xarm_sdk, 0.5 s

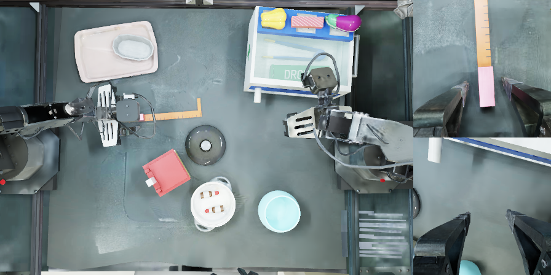R 84 -243 115, 19 18 -97, 18 -97 -14, 43. L 102 173 13, 5 -53 -84, -100 -9 0, 41. Camera 1 -1 861, 6 -3 -100, 0 -100 3
right.set_servo_cartesian([83.7, -243.3, 114.6, -171.6, -12.6, 8.8])
right.set_gripper_position(638)
left.set_servo_cartesian([101.6, 172.7, 13.4, -180.0, -32.4, -84.7])
left.set_gripper_position(607)

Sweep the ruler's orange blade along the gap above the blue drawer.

right.set_servo_cartesian([100.4, -305.3, 123.3, -169.7, -15.1, -0.7])
right.set_gripper_position(596)
left.set_servo_cartesian([101.5, 172.8, 13.4, -180.0, -32.4, -84.7])
left.set_gripper_position(594)
